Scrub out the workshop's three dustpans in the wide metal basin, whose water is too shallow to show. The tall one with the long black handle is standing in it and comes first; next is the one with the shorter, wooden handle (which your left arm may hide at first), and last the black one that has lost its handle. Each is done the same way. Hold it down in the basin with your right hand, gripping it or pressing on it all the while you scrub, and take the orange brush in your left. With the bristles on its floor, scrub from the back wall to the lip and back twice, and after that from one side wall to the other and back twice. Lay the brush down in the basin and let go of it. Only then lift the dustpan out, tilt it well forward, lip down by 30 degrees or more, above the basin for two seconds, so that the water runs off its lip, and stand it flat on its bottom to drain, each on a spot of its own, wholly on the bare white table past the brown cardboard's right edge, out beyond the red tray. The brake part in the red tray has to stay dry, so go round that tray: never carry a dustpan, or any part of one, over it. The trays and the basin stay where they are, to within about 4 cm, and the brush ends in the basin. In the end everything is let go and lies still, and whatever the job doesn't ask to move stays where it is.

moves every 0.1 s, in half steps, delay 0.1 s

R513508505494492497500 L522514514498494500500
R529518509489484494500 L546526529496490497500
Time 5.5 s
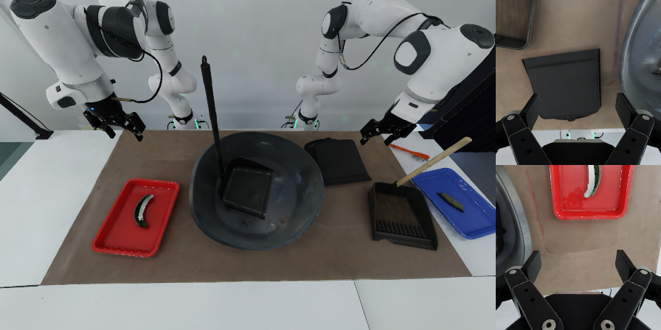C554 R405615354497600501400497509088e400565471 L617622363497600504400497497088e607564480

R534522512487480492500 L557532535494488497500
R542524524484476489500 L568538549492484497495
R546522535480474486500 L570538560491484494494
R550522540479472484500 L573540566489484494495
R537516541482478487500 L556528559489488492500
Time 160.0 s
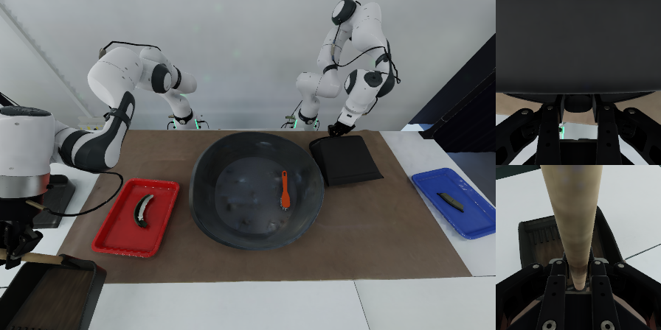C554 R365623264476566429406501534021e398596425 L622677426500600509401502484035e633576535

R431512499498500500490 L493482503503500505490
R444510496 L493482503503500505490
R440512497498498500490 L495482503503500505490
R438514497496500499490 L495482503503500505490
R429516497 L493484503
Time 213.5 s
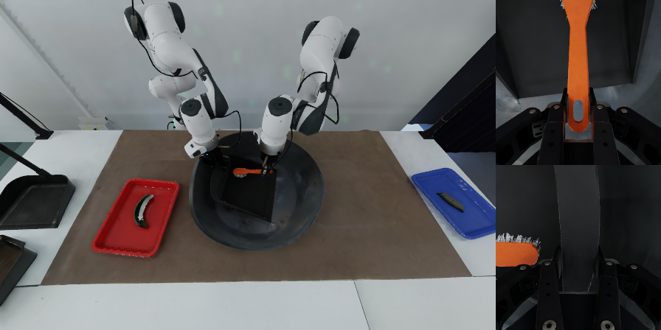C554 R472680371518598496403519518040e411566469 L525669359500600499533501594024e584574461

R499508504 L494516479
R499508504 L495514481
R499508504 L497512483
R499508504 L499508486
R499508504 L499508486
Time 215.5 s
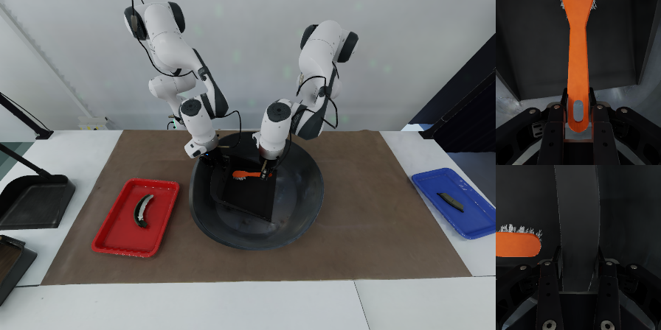C554 R472680371518598496403519518040e411566469 L524671357500600501533500595024e583576458

R499508504
R499508504
R499508504 L487516504498496500490
R499508504 L475530505
R499508504 L466538506
R499508504 L471534503
R499508504 L476532498
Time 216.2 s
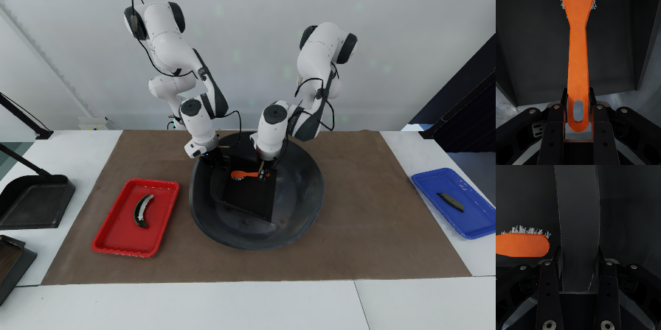C554 R472680371518598496403519518040e411566469 L521675359500600502532498595024e582577457

R499508504 L481528494496496499490
R499508504 L483524495494496499490
R499508504 L483522495494496499490
R499508504 L485522493494498499490
R499508504 L489522494494498499490
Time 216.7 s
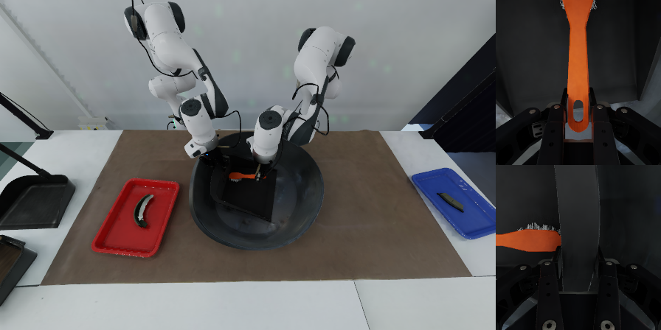C554 R472680371518598496403519518040e411566469 L519679359500600503531497595024e580579456

R499508504 L491522492494498499490
R499508504 L493520493494498501490
R499508504 L493516493492498501490
R499508504 L493516493492498501490
R499508504 L493516493492498501490
R499508504 L493516493492498501490
R499508504 L493516493494498501490
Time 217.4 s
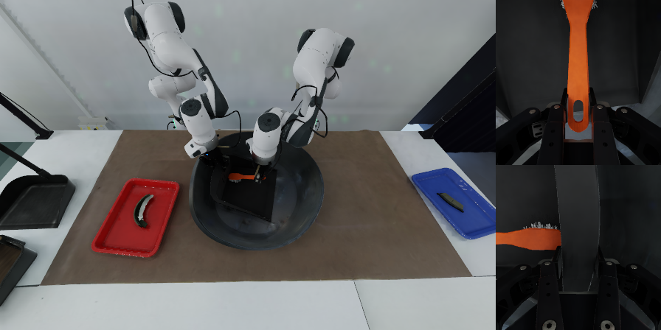C554 R472680371518598496403519518040e411566469 L519680359500600502531498595024e580579455

R499508504 L493514495494498499490
R499508504 L492512499
R499508504 L492508501
R499508504 L492508501
R499508504 L491508502
R499508504 L491508502
R499508504 L491506502
R499508504 L491506502
R499508504 L491506502
R499508504 L491506502
R499508504 L491506502
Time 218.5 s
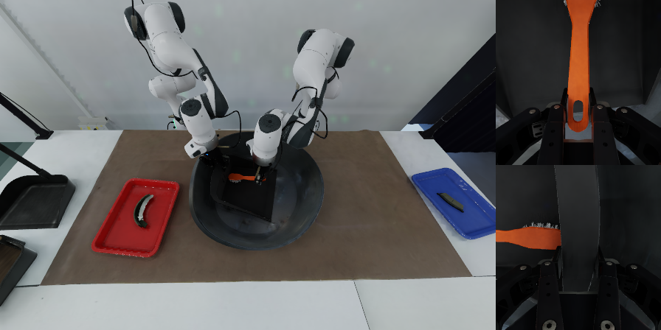C554 R472680371518598496403519518040e411566469 L519681358500600501530499595024e580580455

R499508504 L491506502
R499508504 L491506504
R499508504 L491506504
R499508504 L491506504
R499508504 L491504504
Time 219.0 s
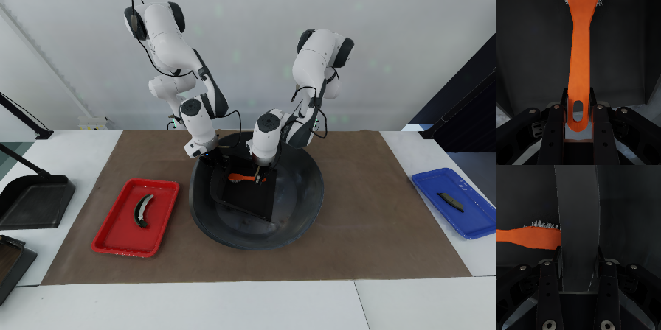C554 R472680371518598496403519518040e411566469 L519681357500600500530500595024e580580455

R499508504 L491504504
R499508504 L491504504
R499508504 L491504504
R499508504 L491504504
R499508504 L491504504
R499508504 L491504504
R499508504 L491504504
R499508504 L491504504
R499508504 L491504504
R499508504 L491504504
R499508504 L491504504
R499508504 L491504504
R499508504 L493504507
R499508504 L493504507
R499508504 L493504507
R499508504 L493504507
R499508504 L493504507
R499508504 L493504507
R499508504 L493504507
R499508504 L518508491500512500490
R499508504 L543512475500524500490
R499508504 L543512475500524500490
R499508504 L569510466502530500490
R499508504 L591504460502536500490
R499508504 L608498455502542500490
R499508504 L616492454502544500490
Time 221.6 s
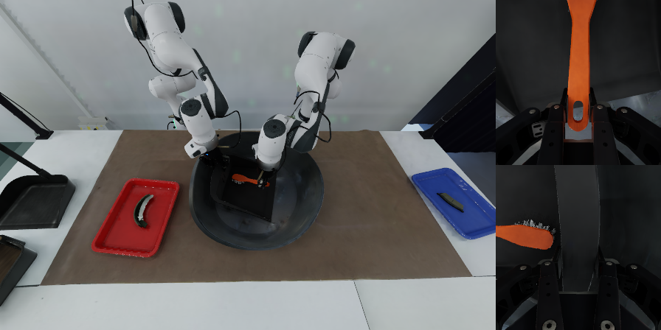C554 R472680371518598496403519518040e411566469 L529685351500600499548500588024e582581453

R499508504 L592490466502536500490
R499508504 L589490470502536500490
R499508504 L589490472502538500490
R499508504 L575490479502532500490
R499508504 L586490477502532500490
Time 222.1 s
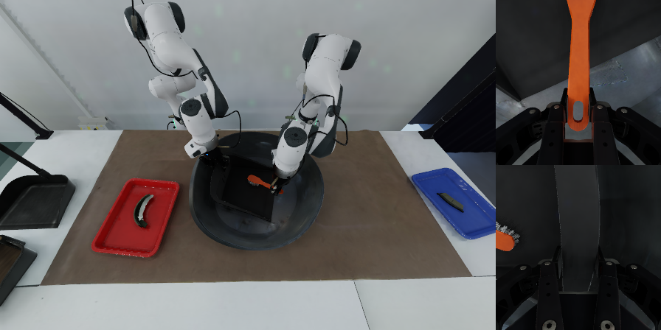C554 R472680371518598496403519518040e411566469 L542685344501600499564500577024e586581451

R499508504 L594490475502532500490
R499508504 L581490480502528502490
R499508504 L587490480502528502490
R499508504 L589488482502528502490
R499508504 L543492496502514502490
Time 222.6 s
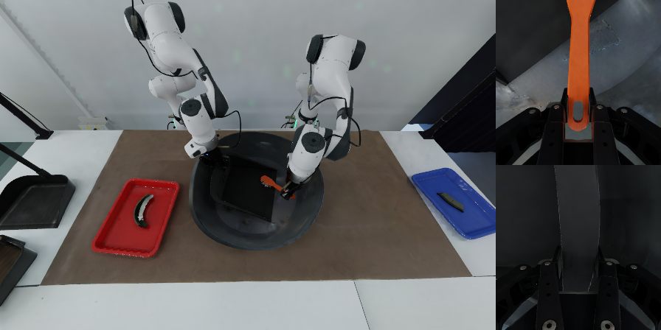C554 R472680371518598496403519518040e411566469 L555685340501600499574500567024e589581450

R499508504 L500496510502498502490
R499508504 L454500526504486503490
R499508504 L428502536504476503490
R499508504 L442500530502480502490
R499508504 L444496530502476502490
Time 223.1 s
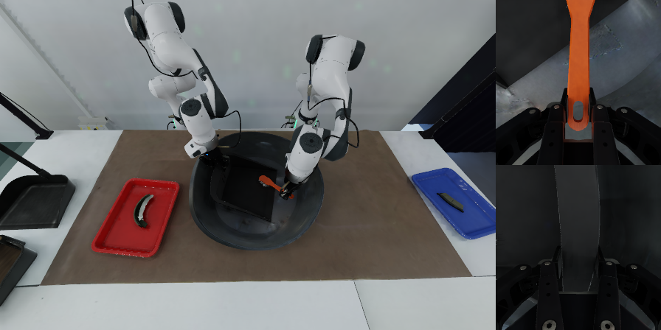C554 R472680371518598496403519518040e411566469 L546687343501600499568500573024e588581450

R499508504 L447494531502472502490
R499508504 L461492525502476500490
R499508504 L452490530502474500490
R499508504 L447490535502470500490
R499508504 L458490529502474500490
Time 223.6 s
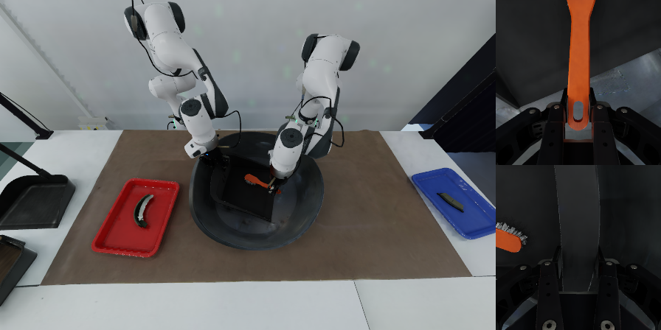C554 R472680371518598496403519518040e411566469 L532687349500600499553500585024e583581451

R499508504 L453490532502472500490
R499508504 L451490536502468500490
R499508504 L467490526502476500490
R499508504 L464490528500474500490
R499508504 L464490530500472500490
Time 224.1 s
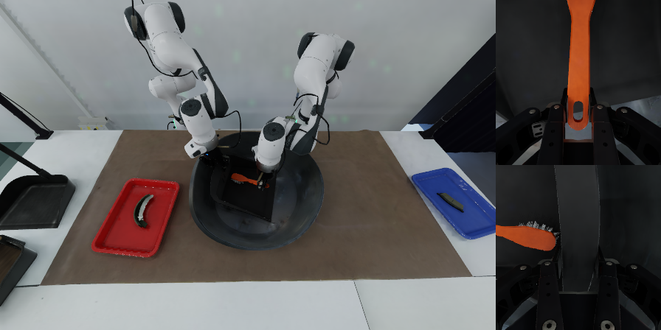C554 R472680371518598496403519518040e411566469 L521688355500600500539500592024e580581453

R499508504 L503490507500490500490
R499508504 L539492487502510500490
R501508504 L566492472502526500490
R501508504 L591492460502536500490
R501508504 L584492463502530500490
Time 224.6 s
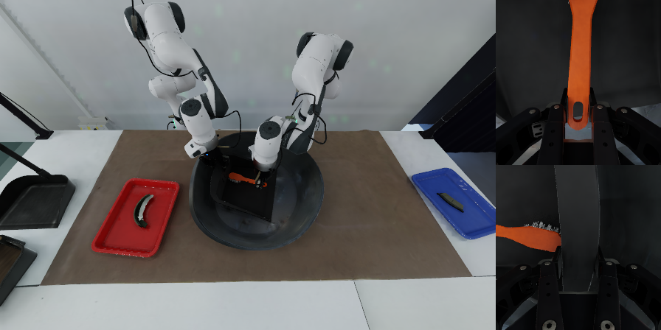C554 R472680371518598496403519518040e411566469 L525688353501600499542500591024e580581453

R501508504 L590490464502532502490
R501508504 L590490464502534502490
R501508504 L578490472502532502490
R501508504 L587490471504532503490
R501508504 L593490470504534503490
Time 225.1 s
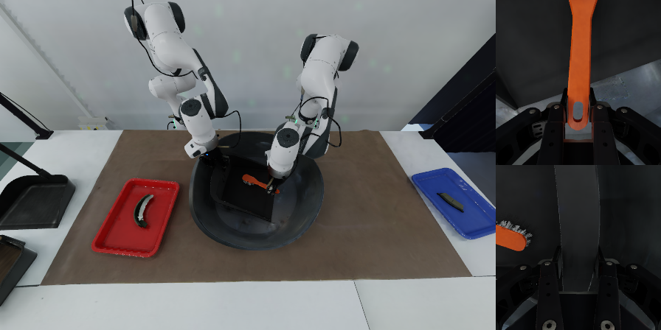C554 R472680371518598496403519518040e411566469 L538688346501600499557500582024e584581450

R501508504 L580490476504530503490
R501508504 L588490476504530503490
R501508504 L592490476504532503490
R501508504 L577488482504528503490
R501508504 L583488481504526503490
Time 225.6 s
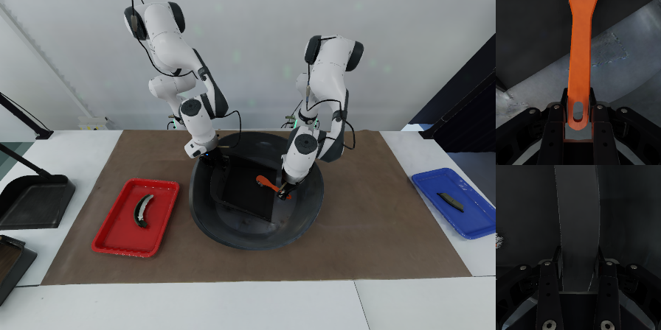C554 R472680371518598496403519518040e411566469 L551689341502600499568500573024e588581449

R501508504 L587488481504526503490
R501508504 L546492494504514503490
R499508504 L504494509504500503490
R501508504 L459498523503488505490
R501508504 L431504532503478505490
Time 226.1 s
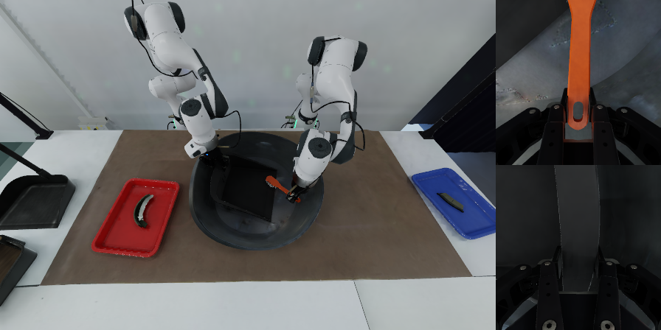C554 R472680371518598496403519518040e411566469 L556689340502600499571500570024e589582448

R501508504 L418502538503472505490
R501508504 L415498539502468502490
R501508504 L444494530502476502490
R501508504 L450490529502474502490
R499508504 L454490530502472502490
